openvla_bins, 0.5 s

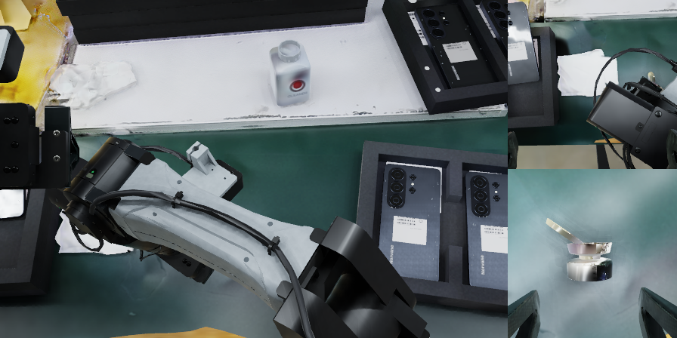R -66 92 760, 32 23 92, 78 48 -40, 68. L -218 -14 546, 7 4 100, 100 -2 -7, 98. Camera 764, -7 -49 -87

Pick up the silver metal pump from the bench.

134 133 145 126 129 132 160 128 128 128 128 128 128 255
